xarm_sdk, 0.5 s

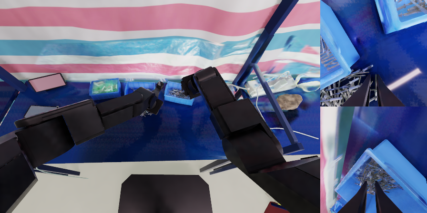R 640 -87 45, 34 28 -90, -81 -39 -43, 13. L 559 64 13, 25 -15 -96, -51 -86 0, 10. Base. Camera 216 24 623, 50 1 -87, 1 -100 -1
right.set_servo_cartesian([639.7, -87.1, 44.8, -154.4, 5.3, -62.0])
right.set_gripper_position(107)
left.set_servo_cartesian([559.4, 64.2, 13.2, -179.9, -16.9, -30.9])
left.set_gripper_position(83)
base.move(0.0, 0.0, 0.0)

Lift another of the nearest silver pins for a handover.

right.set_servo_cartesian([641.9, -87.2, 46.9, -154.2, 5.2, -62.0])
right.set_gripper_position(117)
left.set_servo_cartesian([558.8, 60.6, 13.1, -180.2, -17.1, -31.0])
left.set_gripper_position(74)
